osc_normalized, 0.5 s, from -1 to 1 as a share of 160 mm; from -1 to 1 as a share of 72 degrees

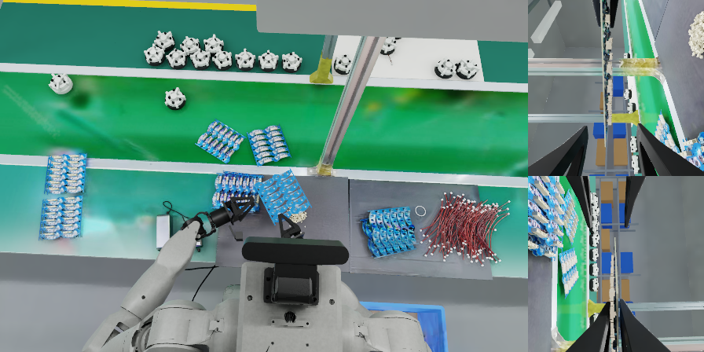R 362 6 164, 86 51 1, -1 -1 100, 8. L 411 114 158, 50 -87 -2, -1 1 -100, 45. Camera 41 45 1424, 35 2 -94, 5 -100 0

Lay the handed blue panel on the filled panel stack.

[-0.001, 0.001, -0.002, 0.004, 0.002, 0.008, 1.00, 0.069, -0.125, 0.019, -0.002, -0.001, 0.000, -0.01]
